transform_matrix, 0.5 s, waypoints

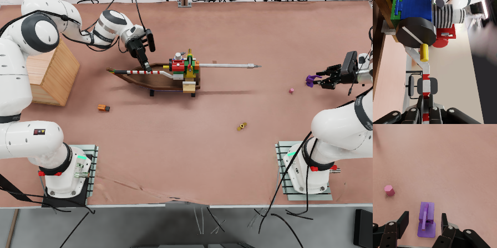R 398 -659 59, 36 62 -70, 86 -51 0, 53. L 378 165 178, -88 -47 2, 2 -1 100, 12. Camera -225 8 1027, 37 -1 -93, -2 -100 0
right matrix: 0.350 0.863 0.365 0.398 0.601 -0.506 0.619 -0.659 0.718 0.002 -0.696 0.059; gripper: 0.053
left matrix: 0.467 0.020 -0.884 0.378 -0.884 -0.006 -0.467 0.165 -0.014 1.000 0.015 0.178; gripper: 0.012

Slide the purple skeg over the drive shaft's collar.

right matrix: 0.349 0.868 0.354 0.408 0.609 -0.497 0.618 -0.643 0.712 -0.001 -0.702 0.039; gripper: 0.054
left matrix: 0.467 0.021 -0.884 0.378 -0.884 -0.007 -0.467 0.165 -0.016 1.000 0.015 0.178; gripper: 0.000
